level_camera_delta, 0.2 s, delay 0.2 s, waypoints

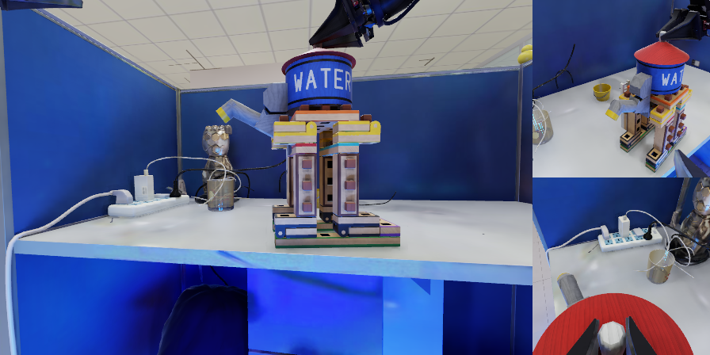R 93 -213 431, -82 34 47, 49 -1 87, 16. L -215 -214 288, 73 9 68, 68 1 -73, 86. Camera 124, 0 4 100, 100 1 0

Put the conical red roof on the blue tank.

R500510500497500500486 L500503501499500500502
